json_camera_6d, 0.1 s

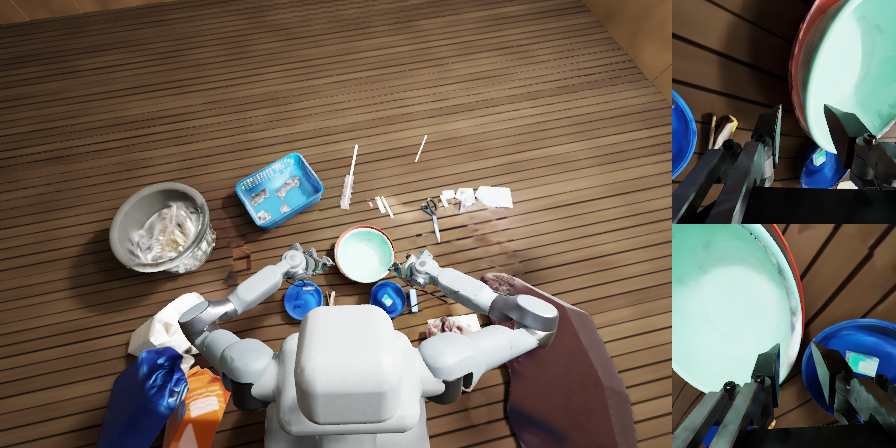R 247 215 1386, -26 16 95, 74 67 9, 28. L -26 190 1386, 45 15 88, 75 -61 -27, 35. Camera 1517, -1 -40 -92
{"right": {"position": [0.247, 0.215, 1.386], "rotation": [0.624, -0.723, 0.295, 0.737, 0.671, 0.086], "gripper": 0.028}, "left": {"position": [-0.026, 0.190, 1.386], "rotation": [-0.494, -0.780, 0.385, 0.746, -0.607, -0.273], "gripper": 0.035}}

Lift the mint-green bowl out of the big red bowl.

{"right": {"position": [0.248, 0.215, 1.393], "rotation": [0.643, -0.706, 0.296, 0.720, 0.690, 0.081], "gripper": 0.028}, "left": {"position": [-0.025, 0.189, 1.386], "rotation": [-0.493, -0.781, 0.384, 0.748, -0.605, -0.272], "gripper": 0.034}}
